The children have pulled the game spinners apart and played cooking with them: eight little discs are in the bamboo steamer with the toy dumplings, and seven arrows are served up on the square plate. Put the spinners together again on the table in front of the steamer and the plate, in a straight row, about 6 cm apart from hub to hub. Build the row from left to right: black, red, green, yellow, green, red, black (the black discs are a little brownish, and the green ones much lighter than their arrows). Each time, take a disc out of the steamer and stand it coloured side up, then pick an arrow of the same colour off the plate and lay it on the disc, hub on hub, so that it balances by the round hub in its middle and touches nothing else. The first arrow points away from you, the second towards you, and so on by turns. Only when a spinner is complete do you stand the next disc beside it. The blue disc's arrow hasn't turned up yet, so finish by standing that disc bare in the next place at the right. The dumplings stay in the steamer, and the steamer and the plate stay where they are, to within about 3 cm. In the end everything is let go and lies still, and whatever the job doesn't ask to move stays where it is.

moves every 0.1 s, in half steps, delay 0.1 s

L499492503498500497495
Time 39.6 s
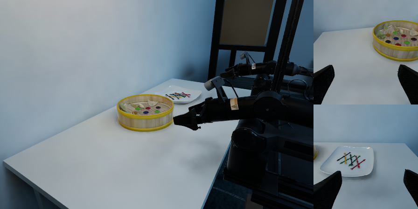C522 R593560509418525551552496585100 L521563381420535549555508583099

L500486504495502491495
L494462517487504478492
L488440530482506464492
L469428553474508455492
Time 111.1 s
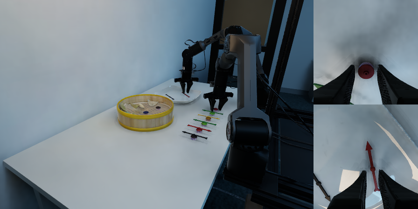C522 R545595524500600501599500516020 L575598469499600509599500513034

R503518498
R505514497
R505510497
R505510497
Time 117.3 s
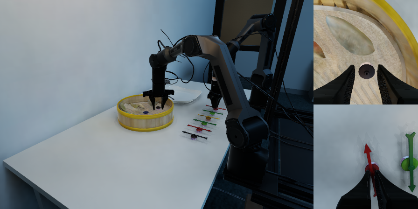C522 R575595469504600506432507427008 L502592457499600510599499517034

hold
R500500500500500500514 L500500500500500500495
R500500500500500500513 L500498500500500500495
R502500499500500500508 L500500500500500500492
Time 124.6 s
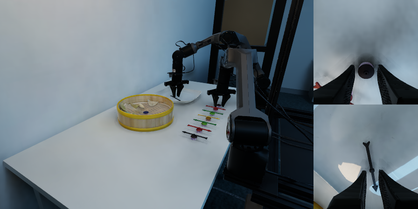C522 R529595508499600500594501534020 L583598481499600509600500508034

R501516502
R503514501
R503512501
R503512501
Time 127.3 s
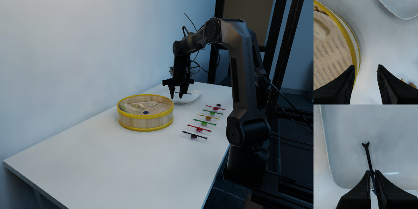C522 R542588502504600504539495592008 L516578455494598518597501525034

R554490473503384494500 L338506433512486500500
R553492471502382492500 L371524446509488499500
R555492470502382492500 L400542459506492499500
R555492470501382490500 L442540480
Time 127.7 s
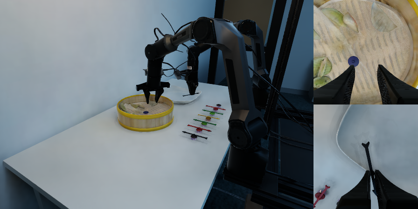C522 R551588497506600507482495598008 L493580445492597523595500532034

R555492470500382488500 L474530495
R555492470500382488500 L492516502
R556494472499382487500 L501508502
R556494472496380486500 L503506501
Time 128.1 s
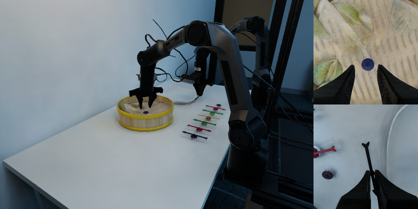C522 R562588492509599511419501558008 L488584444491597524595500532034

R556494472495380484500 L503506501
R556494469495380484500 L504506500
R556494469496380481500 L504506500
R556500472496380481500 L503506501
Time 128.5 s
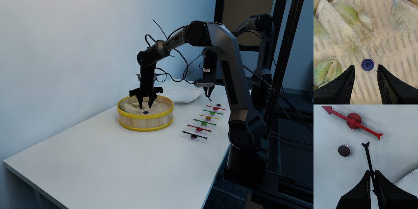C522 R572587487510598514401511494008 L488584444492597524595500533034

R556504472495384480500 L502506499
R547518477494402482500 L502504499
R537528481494418485500
R522528487495446491500
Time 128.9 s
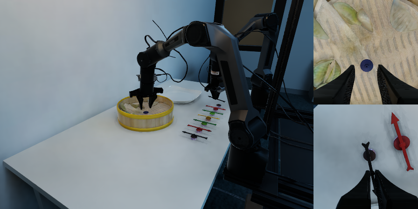C522 R580590483512598518423521439008 L488584444492597524594499533034

R512520493497468495500
R505510497499486498500
R504506500
R504504500
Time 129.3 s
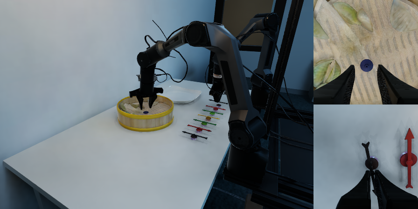C522 R581592482510598518432520429008 L488584444492597524594499533034

R504502500
R504502500
R504502500
R504502500
R504502500
R504502500
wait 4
R503506498 L500512500
R505510497 L504524502
R503512498 L502534503
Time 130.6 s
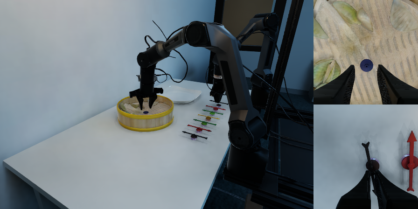C522 R582593482512598518433521428008 L488586444493597524594499533034

R499510498 L503538505
R497506499 L501530506
R496504500 L502518508
R496502500 L502508508
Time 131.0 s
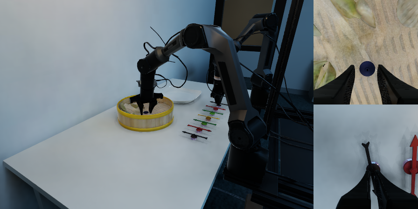C522 R583595481512598518434521428008 L488591443493597524594499534034

R496500500 L504502507
R496500500 L503500505
L503500505
L503500505
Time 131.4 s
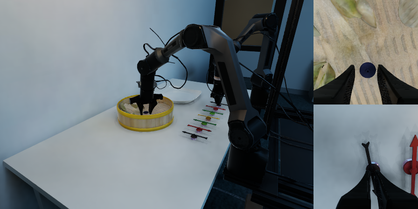C522 R583595481512598518434521428008 L488592443493597524594499534034

L503500505
L502500503
hold
hold
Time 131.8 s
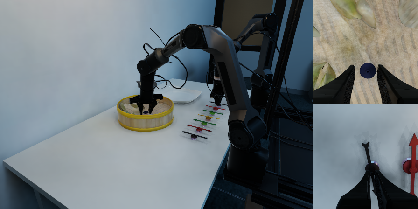C522 R582595481511598518433521428008 L488591444492597524594499534034

hold
R500500500500500500514 L503500501500500500495
R500500500500500500513 L501500502500500500495
R500500500500500500508 L501500502500500500492
L500498500500500500492
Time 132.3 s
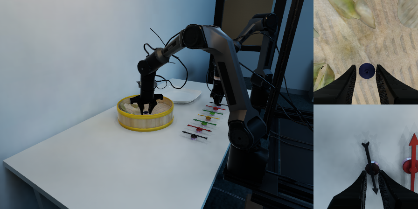C522 R582595481511598518433521429020 L488592444492597524594499533028

L500500500500500500492
L500500500500500500495
hold
hold
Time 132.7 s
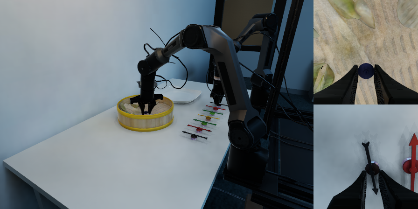C522 R582595481511598518433521429020 L488592444492597524594499533023

R500484500 L500482500500500500506
R500468500 L500464500
R503436512501510502500 L506438503
R504408523502520503500 L511414507
R514404564505552509500 L544414523501504502500
R523412598507580512500 L575428537499508503500
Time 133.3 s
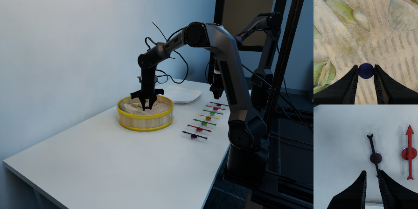C522 R582586485510598519428520433020 L490584445494597524594498533023

R530436631510608517500 L617454557499514503500
R531454649512622521500 L640472569500516504500
R531472660513624522500 L654482572500518504500
R530480663514620524500 L655488571499516503500
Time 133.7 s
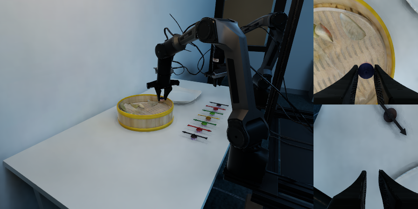C522 R586576509512598517401513496020 L514578457496597524597498523023

R528486662514610524500 L654488572500516504500
R522492661513602522500 L650486574502514503500
R518494645513586518500 L651488576502512503500
R516494627511570515500 L650494574499512503500
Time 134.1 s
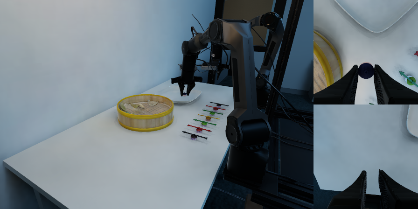C522 R591575535513598517416502554020 L541577470498597525599499513023

R509494587509546511500 L652500573499510503500
R506494557505530509500 L652506573498508501500
R501494530503514505500 L649528573498506501500
R497494515502508503500 L646550572500504500500
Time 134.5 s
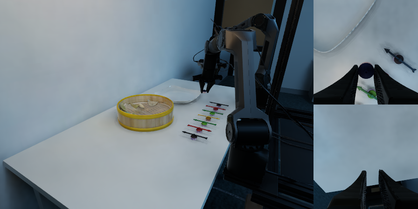C522 R593575546513598517428497570020 L565579482499597525600499506023

R495494507 L627568563
R497494506 L608576555
R499494505 L569566539
R498494504 L537554524
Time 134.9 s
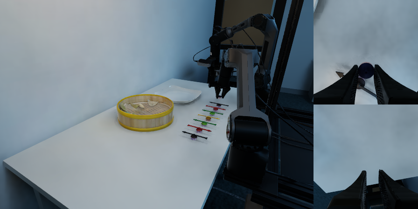C522 R593575547513598517430497571020 L588592492501597525600498503023

R498496504 L510532513
R498496501 L496516509
L490500511
L492498510
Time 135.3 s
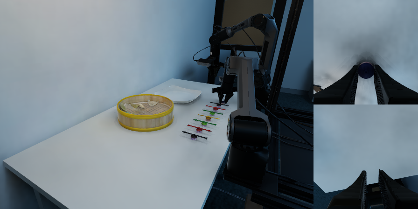C522 R593575548512598518430496571020 L592598493500597524600499504023

L491498508
L491498508
L491498508
L491498508
L491498505
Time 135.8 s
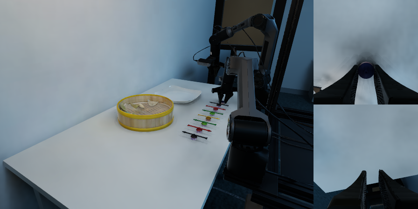C522 R593575548512598518430496571020 L592598494500597525600499504023

L493498504
L497498502
hold
hold
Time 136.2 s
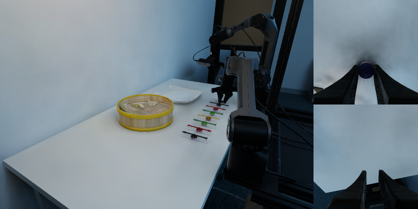C522 R593575548512598518430496571020 L591598494499597525600500505023

L498498501502502499514
L500498500501502497511
L500498500499502498506
hold
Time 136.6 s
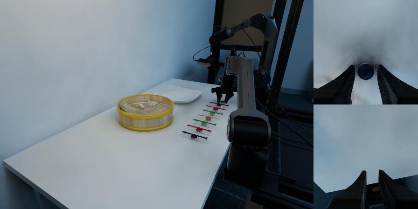C522 R593575548512598518430496571020 L591598494499597526600500505034

L501480497500500500500
L501464497
L500438496502500499500
L500412496
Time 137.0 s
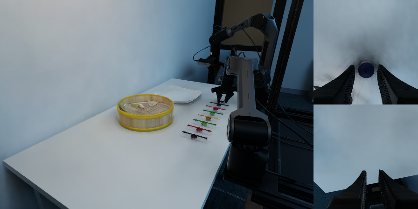C522 R593575548512598518430496571020 L591596494499597525600500505034

L495416475
L490428455
L488458435
L485482427499500498500
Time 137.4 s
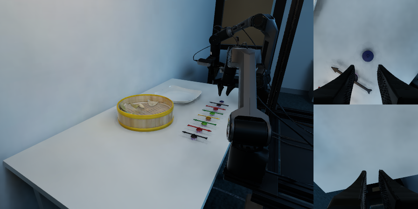C522 R593574548512598518430496571020 L590584488499597525600500504034

L488494444
L492494463
L498492485
L501492495
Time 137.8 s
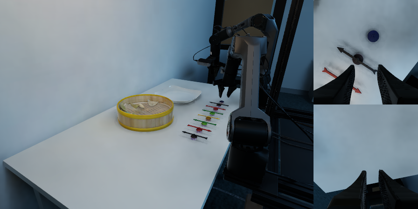C522 R593574548512598518430496571020 L588584480499597524600500503034

L503492501
L503492501
L502492499
L502492499
L502494499
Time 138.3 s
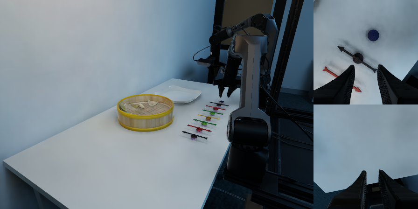C522 R593574548512598518430496571020 L588584480499597525600500503034

hold
hold
hold
hold
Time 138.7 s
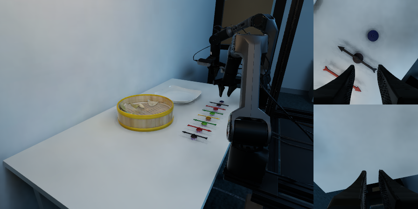C522 R593574548512598518430496571020 L588583480499597525600500504034

hold
hold
hold
hold
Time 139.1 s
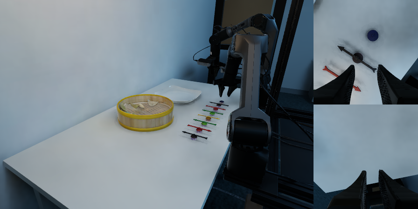C522 R593574548512598518430496571020 L588583480500597525600499504034

hold
hold
hold
hold
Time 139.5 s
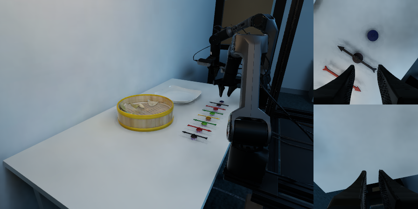C522 R593574548512598518430496571020 L588583480500597525600499504034

hold
hold
